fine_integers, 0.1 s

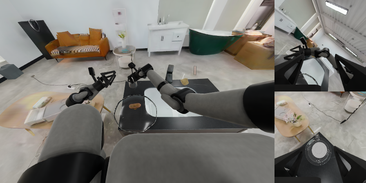R 681 130 87, 49 55 -68, 74 -67 -1, 88. L 513 223 247, 59 -76 27, -66 -26 70, 90. Base. Camera 63 62 554, 70 4 -72, 1 -100 -5
68133,12984,8654,-23886,-10535,-10403,8787,51330,22289,24741,13927,-622,12008,9000,0,0,0

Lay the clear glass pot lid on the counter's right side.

67094,11965,11096,-23868,-10510,-10485,8983,51329,22288,24741,13926,-622,12008,8966,0,0,-1
